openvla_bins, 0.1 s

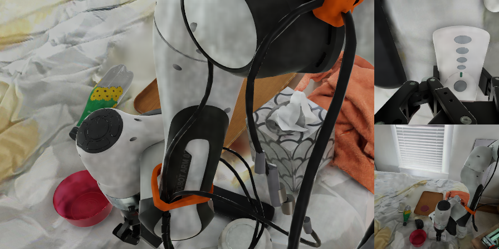R -62 189 958, 16 53 83, -60 72 -34, 51. Camera 862, -18 -59 -79

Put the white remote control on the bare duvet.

127 127 126 128 128 127 34
